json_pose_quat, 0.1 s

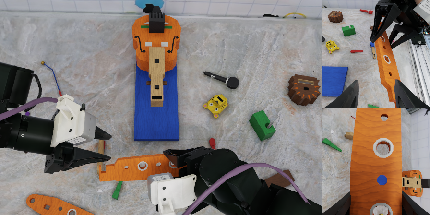R 213 -22 206, 53 62 -58, 70 6 71, 46. L 223 97 265, 2 -87 -48, -100 -3 2, 38. Camera 1 8 841, 47 -2 -88, 1 -100 2
{"right": {"position": [0.213, -0.022, 0.206], "rotation": [0.045, 0.511, 0.728, 0.455], "gripper": 0.046}, "left": {"position": [0.223, 0.097, 0.265], "rotation": [0.358, 0.622, -0.596, 0.360], "gripper": 0.038}}

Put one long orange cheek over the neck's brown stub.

{"right": {"position": [0.217, -0.021, 0.212], "rotation": [0.057, 0.502, 0.721, 0.473], "gripper": 0.001}, "left": {"position": [0.222, 0.081, 0.263], "rotation": [0.452, 0.709, -0.490, 0.230], "gripper": 0.039}}
